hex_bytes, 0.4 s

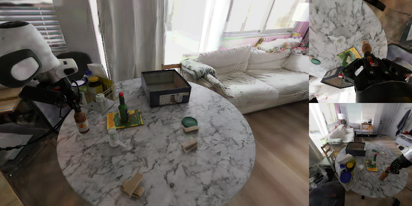R -337 388 525, 7 96 26, -96 0 26, 25. Camera 573, 0 57 82, 100 -1 0

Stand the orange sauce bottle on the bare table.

7FC805805800800800FF1
